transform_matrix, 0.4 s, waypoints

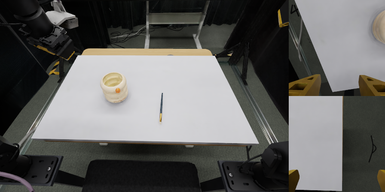R 279 -390 323, 48 1 -88, 2 -100 -1, 94. L 289 250 225, 25 9 -96, -33 -93 -17, 43. Camera -58 -26 463, 61 3 -79, 3 -100 -1
right matrix: 0.876 0.021 0.481 0.279 0.016 -1.000 0.015 -0.390 0.481 -0.005 -0.876 0.323; gripper: 0.094
left matrix: 0.909 -0.331 0.255 0.289 -0.363 -0.927 0.090 0.250 0.206 -0.175 -0.963 0.225; gripper: 0.043

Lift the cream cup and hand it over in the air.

left matrix: 0.823 -0.551 0.138 0.315 -0.568 -0.794 0.217 0.137 -0.010 -0.257 -0.966 0.140; gripper: 0.042
